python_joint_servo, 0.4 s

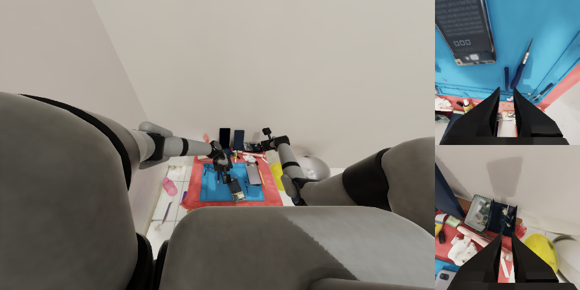R joints -12 2 10 -74 -21 42 -32, 657 -255 68, 62 15 -77, 25 -97 1, 17. L joints -53 17 -87 -69 -50 -14 -50, 475 35 43, 15 4 -99, -20 98 1, 24. Torso joints 263. Base. Camera 64 61 674, 71 0 -71, 0 -100 0
right.servo_j([-0.218, 0.032, 0.178, -1.297, -0.374, 0.725, -0.560])
right.gripper.move(0.017)
left.servo_j([-0.929, 0.290, -1.520, -1.206, -0.869, -0.239, -0.875])
left.gripper.move(0.024)
torso.move(0.263)
base.move(0.000, 0.000, 0.000)

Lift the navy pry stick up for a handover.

left.servo_j([-0.903, 0.252, -1.504, -1.151, -0.890, -0.259, -0.864])
left.gripper.move(0.025)
